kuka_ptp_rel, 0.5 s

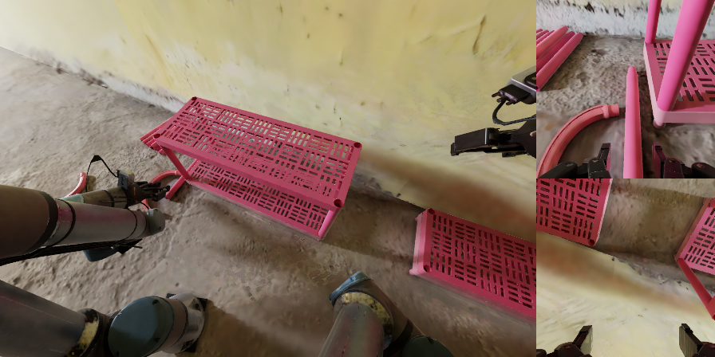R joints 44 -125 109 -95 -69 -41, 382 -370 423, 50 0 -87, 0 100 0, 87. L joints 115 -73 143 -196 -120 -145, 428 505 70, 67 -23 -71, -33 -95 0, 45. Camera 72 -11 763, 52 12 -84, 12 -99 -6

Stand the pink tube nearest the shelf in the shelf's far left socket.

L: PTP_REL {A1 -2.70, A2 9.26, A3 -1.39, A4 -8.65, A5 1.22, A6 -1.88}
L: GRIP(45.3)
